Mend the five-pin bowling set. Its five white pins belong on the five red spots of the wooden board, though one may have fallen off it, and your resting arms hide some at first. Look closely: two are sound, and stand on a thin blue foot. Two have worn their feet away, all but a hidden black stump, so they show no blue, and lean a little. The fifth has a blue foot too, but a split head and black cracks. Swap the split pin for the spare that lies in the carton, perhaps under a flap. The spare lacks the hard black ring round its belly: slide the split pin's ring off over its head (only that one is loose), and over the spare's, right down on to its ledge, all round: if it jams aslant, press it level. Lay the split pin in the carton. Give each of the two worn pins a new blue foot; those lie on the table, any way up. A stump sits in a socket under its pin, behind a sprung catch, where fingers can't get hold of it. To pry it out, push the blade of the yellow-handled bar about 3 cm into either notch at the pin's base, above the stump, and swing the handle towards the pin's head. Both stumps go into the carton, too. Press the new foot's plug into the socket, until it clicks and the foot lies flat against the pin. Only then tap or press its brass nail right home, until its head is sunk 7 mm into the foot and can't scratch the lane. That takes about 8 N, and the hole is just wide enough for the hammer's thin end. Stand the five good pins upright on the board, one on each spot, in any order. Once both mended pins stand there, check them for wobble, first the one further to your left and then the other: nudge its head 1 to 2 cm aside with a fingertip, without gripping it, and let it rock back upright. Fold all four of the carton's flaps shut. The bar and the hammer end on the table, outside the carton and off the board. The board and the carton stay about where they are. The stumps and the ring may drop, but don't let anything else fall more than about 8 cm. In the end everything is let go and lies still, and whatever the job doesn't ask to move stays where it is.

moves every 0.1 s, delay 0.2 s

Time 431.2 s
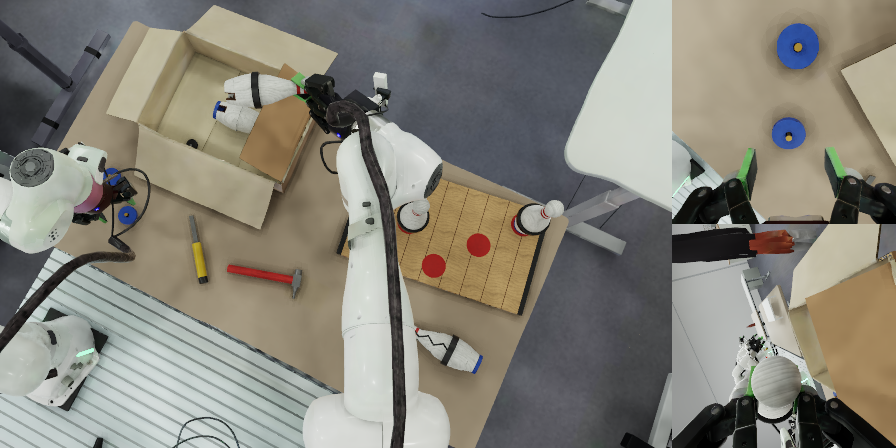C581 R475752361429528565502592462026e512716203 L371800306500600501584500554065e321686209

hold
hold
hold
L499510499
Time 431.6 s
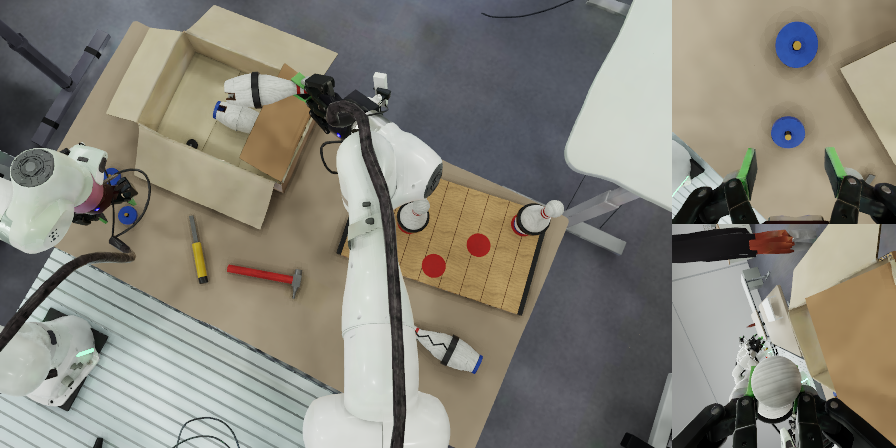C581 R475752361429528565502592462026e512716203 L371800306500600500584500554065e321686209

L499518498
L500522499
L501516500
L501508501
L501507501
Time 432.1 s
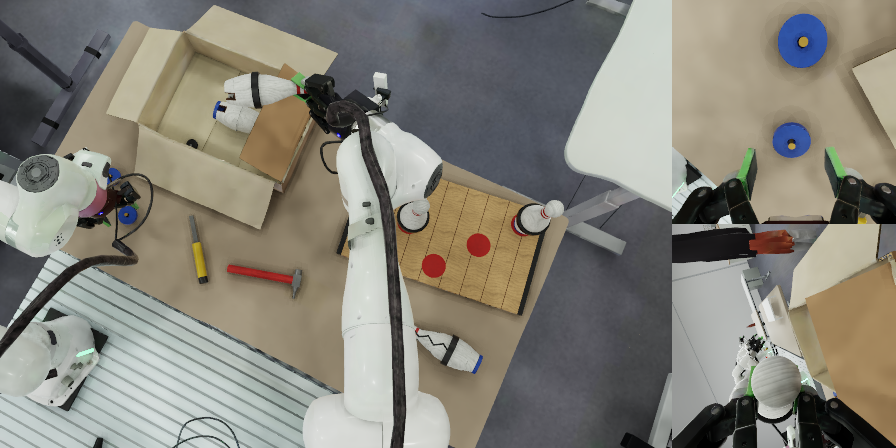C581 R475752361429528565502592462026e512716203 L370807305500600500584500554065e322685211

L501508501
L501510501
L501509501
L501508501
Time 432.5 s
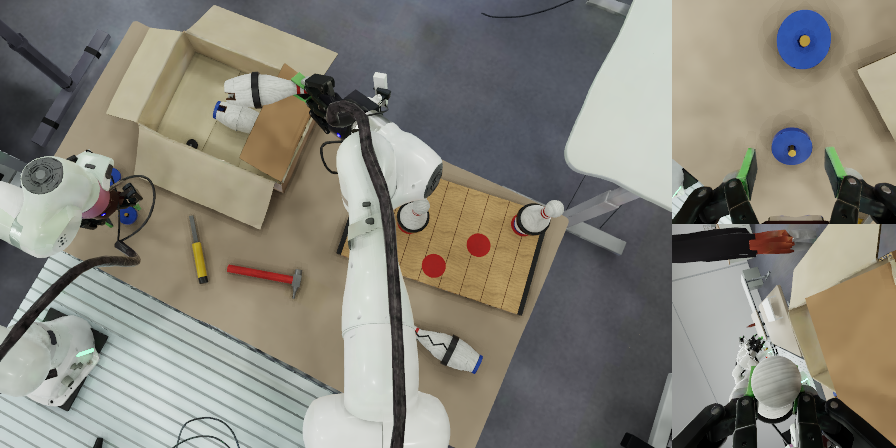C581 R475752361429528565502592462026e512716203 L370810305500600500584500554065e322685213

L501508501
L501506501
L501503501500499500460
L500501501500499500460
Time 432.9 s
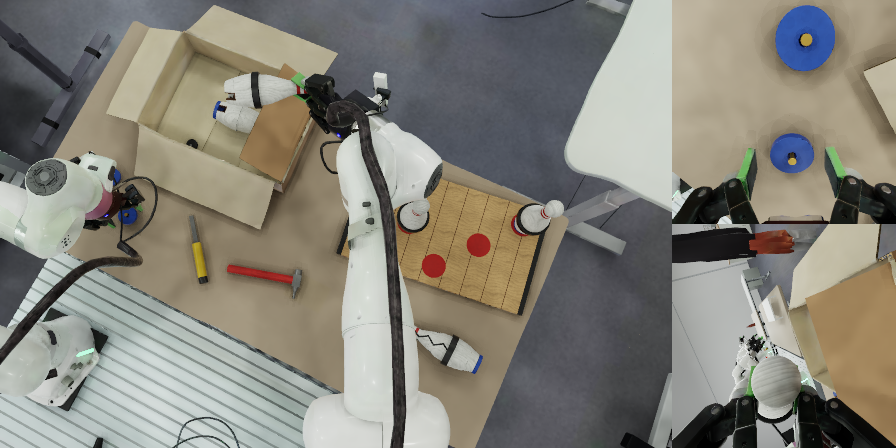C581 R475752361429528565502592462026e512716203 L371813305500600500584500554065e323685215

L500500501500500500460
L500501501500500500460
L500501501500500500460
L500501500500500500460
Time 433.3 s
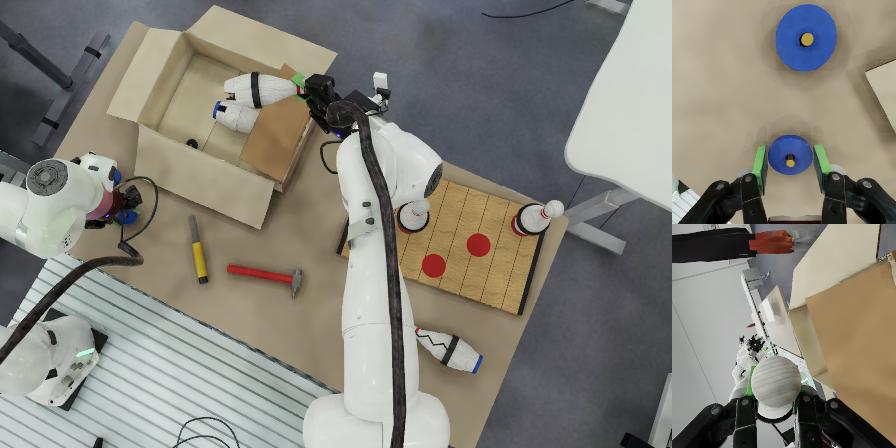C581 R475752361429528565502592462026e512716203 L371813305500600500584500554043e323685216

L500501500500500500460
L500501500500500500460
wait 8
L505475505500500497490
L510449509500501495490
L522440517500503482490
